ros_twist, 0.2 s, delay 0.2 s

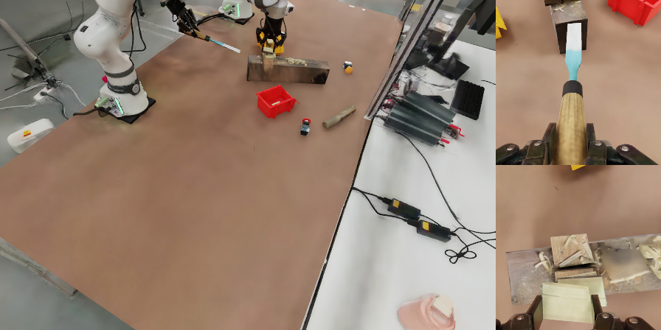R 423 -17 172, -8 8 -99, 92 39 -4, 50. L 85 -117 197, 57 15 -80, 26 -97 1, 33. Camera 848 -1162 870, -23 56 -80, 89 45 6

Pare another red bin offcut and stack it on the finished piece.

right_twist: {linear: {x: 0.025, y: 0.011, z: -0.008}, angular: {x: 0.02, y: 0.02, z: 0.23}}
right_gripper: {position: 0.010}
left_twist: {linear: {x: 0.000, y: 0.000, z: 0.000}, angular: {x: 0.00, y: 0.00, z: 0.00}}
left_gripper: {position: 0.000}
